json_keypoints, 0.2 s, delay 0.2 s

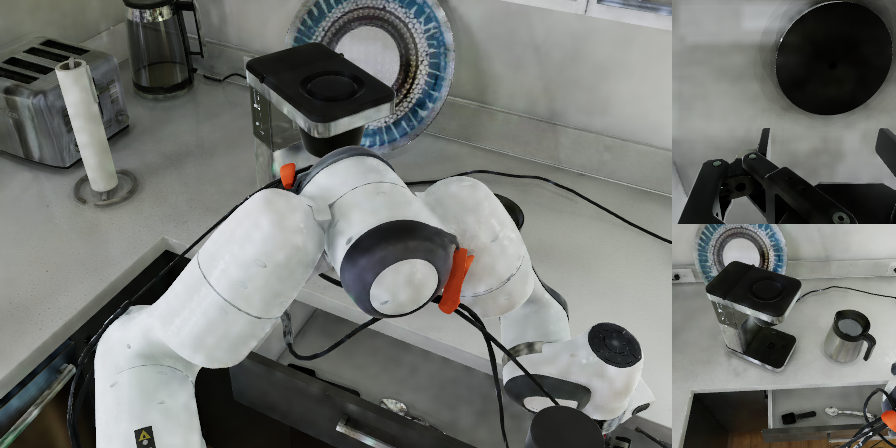R 616 130 -115, 9 14 -99, -86 52 -1, 86. Camera 193 -501 909, 4 78 -63, 100 -5 0
{"arm": {"points": [605.7, 114.2, 3.9, 661.9, 102.9, -114.2, 570.9, 158.0, -114.8]}}

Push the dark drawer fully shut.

{"arm": {"points": [527.1, 73.0, 95.8, 571.5, 78.3, -21.3, 509.4, 116.1, -20.6]}}
